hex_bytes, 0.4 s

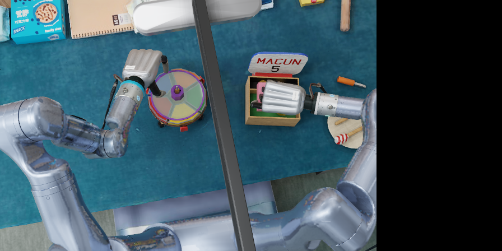R 218 1110 398, -21 96 17, -98 -21 -2, 40, tips -11 98 124, -23 129 147, -29 85 92, -45 83 82, -60 78 70. L -63 1001 417, 48 87 -4, 12 -2 99, 52, tips -1 87 124, 15 129 146, 19 66 66, 34 65 59, 50 71 53. Camera 1221, 0 96 29, 100 0 0

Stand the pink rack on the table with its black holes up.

8E49547617853305D9B9D80080080080080080080080080080080080080080080080080080080080080060F800800800800800800800800800800800800800800800
